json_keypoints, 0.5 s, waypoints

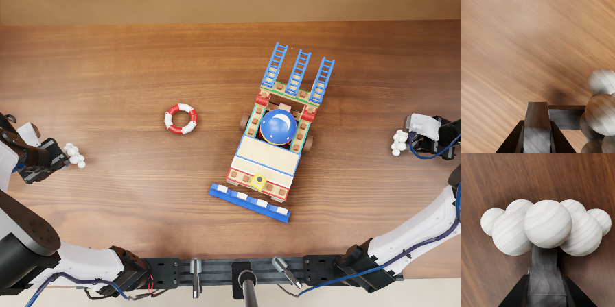R 315 -498 23, 6 18 -98, 94 -35 -1, 24. L 272 476 53, 19 11 -98, 60 -80 2, 16. Camera 61 29 780, 30 -1 -95, -2 -100 0
{"right": {"points": [307.8, -519.8, 141.1, 294.6, -490.2, 23.5, 335.6, -505.6, 23.2]}, "left": {"points": [249.2, 462.4, 170.4, 282.4, 461.5, 53.7, 261.1, 490.2, 52.9]}}

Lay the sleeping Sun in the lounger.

{"right": {"points": [307.9, -519.8, 141.2, 305.9, -494.4, 23.5, 324.6, -501.4, 23.4]}, "left": {"points": [243.9, 460.5, 148.9, 265.6, 464.8, 30.5, 253.5, 480.7, 30.6]}}
